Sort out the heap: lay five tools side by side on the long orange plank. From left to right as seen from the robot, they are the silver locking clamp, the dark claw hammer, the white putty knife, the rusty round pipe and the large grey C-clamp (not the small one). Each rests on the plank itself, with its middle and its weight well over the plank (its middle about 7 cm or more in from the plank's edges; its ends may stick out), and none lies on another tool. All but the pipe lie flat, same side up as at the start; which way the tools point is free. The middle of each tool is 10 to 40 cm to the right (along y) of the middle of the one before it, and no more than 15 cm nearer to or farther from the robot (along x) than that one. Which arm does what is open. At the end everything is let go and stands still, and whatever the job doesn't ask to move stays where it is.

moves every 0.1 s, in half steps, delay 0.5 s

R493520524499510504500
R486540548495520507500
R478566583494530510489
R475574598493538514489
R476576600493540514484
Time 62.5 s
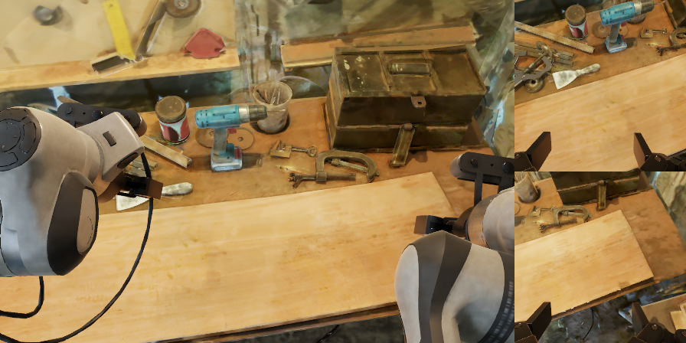C553 R577669345507588547598502480088e535618205 L445671367509589545598499482088e437622218

R477574598493538514493
R475572598493538514487
R475574598493540514494
R474576600493540514488
R474576600493538514493
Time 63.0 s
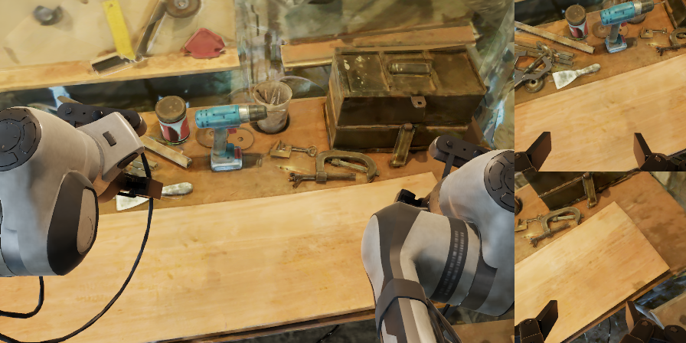C553 R571687366510592539587511451072e537605228 L445671367509589545598499482088e437622218

R478576599492538512486
R478574599492538512492
R476576600493538514487
R476576600493538514493
R476574602492538512488
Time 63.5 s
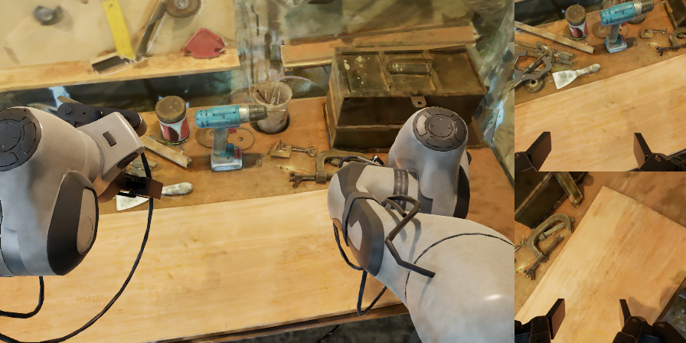C553 R563708391509595528561517423056e544597266 L445671367509589545598499482088e437622218

R472572603492540512493
R475568604493538514491
R479566605491538514500
R484554590494528510500
R482542576495516505500
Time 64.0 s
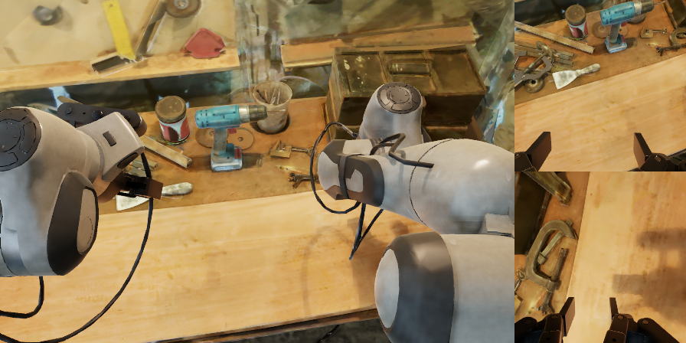C553 R556728416505598519527517405037e554607299 L445671367509589545598499482088e437622218

R492518537498506502500
R501504512
R503496497
R499498496
hold
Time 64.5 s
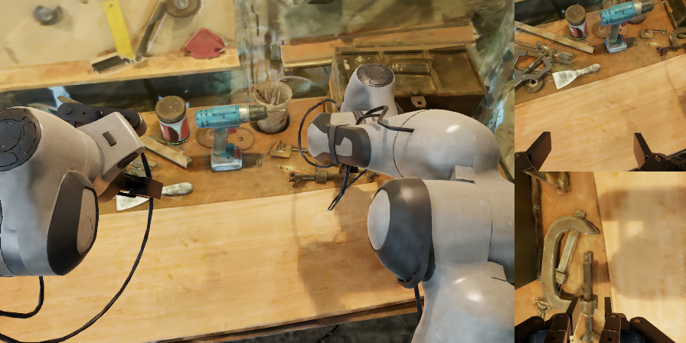C553 R551743437500599514501514401030e558622320 L445671367509589545598499482088e437622218

hold
hold
hold
R500524502
R499550504500498500500
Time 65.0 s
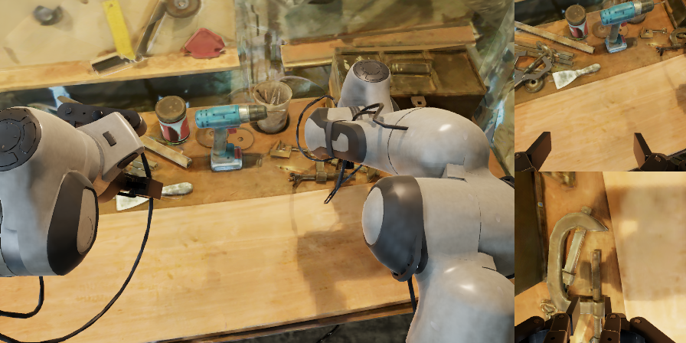C553 R551743438500599514501514401030e558626323 L445671367509589545598499482088e437622218

R496570511500496500500
R497572515
R501548512
R500534510
R501520506
R499518506
R501512504502498498492
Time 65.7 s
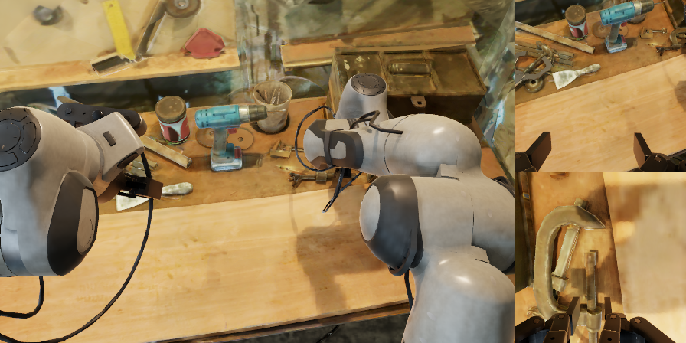C553 R550755439499599513503513401030e558630326 L445671367509589545598499482088e437622218

R501506504502498498492
R500502502500500498471
R500502502500500500477
R500502502500500500480
R500504500500500500486
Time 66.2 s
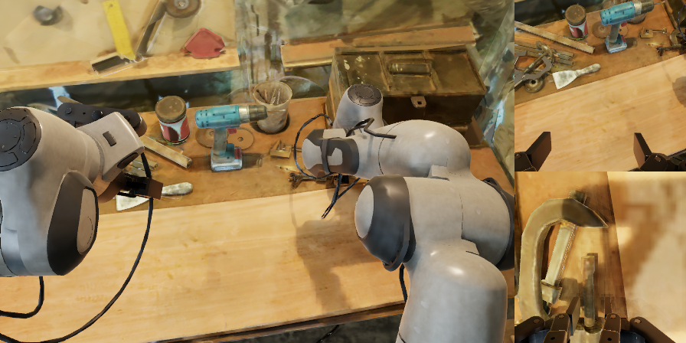C553 R551761440499599514503514401029e558634329 L445671367509589545598499482088e437622218

R500494500500500500486
R502486498500500500486
R501466494
R502446491
R501422485
